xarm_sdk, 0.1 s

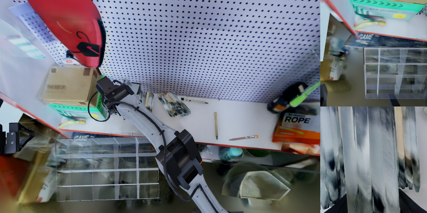R 453 71 83, 43 -11 -90, -22 -98 1, 43. L 266 358 297, 45 -1 -89, 0 -100 1, 98. Camera 108 -30 706, 48 -2 -88, -5 -100 0
right.set_servo_cartesian([452.6, 71.2, 83.4, 179.3, -26.0, -12.4])
right.set_gripper_position(373)
left.set_servo_cartesian([266.0, 358.3, 297.2, 179.1, -26.5, 0.6])
left.set_gripper_position(850)

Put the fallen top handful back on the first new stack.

right.set_servo_cartesian([451.8, 71.9, 81.8, 179.1, -26.0, -12.3])
right.set_gripper_position(0)
left.set_servo_cartesian([266.0, 358.1, 297.3, 179.1, -26.6, 0.6])
